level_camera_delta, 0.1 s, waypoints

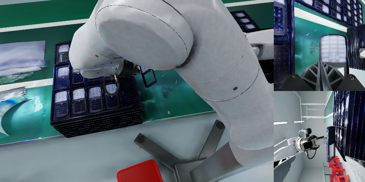R 166 488 481, -98 1 -19, 1 100 0, 82. L 8 532 435, 51 76 40, 79 -59 13, 1. Camera 762, -1 83 56, 100 1 0

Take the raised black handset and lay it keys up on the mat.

R500500500501500499500 L522495512506497474499
